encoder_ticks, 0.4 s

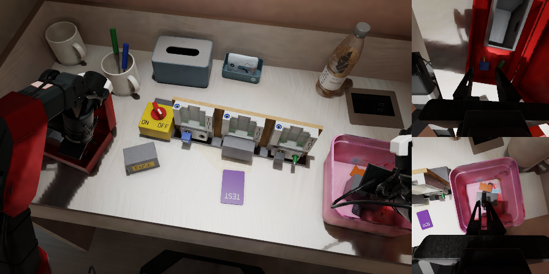R joints 13 93 -73 37 -15 20, 335 -291 154, 61 -12 -78, -20 -98 -1, 9. L joints -7 121 -89 62 17 -92, 327 365 43, 0 34 -94, 100 -1 0, 42. Camera 46 -7 692, 49 10 -86, 21 -98 0
2200,3107,1213,2465,1881,2277,9,1967,3430,1040,2750,2243,1001,42

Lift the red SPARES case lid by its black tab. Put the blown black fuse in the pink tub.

2149,3137,1293,2378,1912,2243,34,1967,3430,1038,2752,2243,1001,41
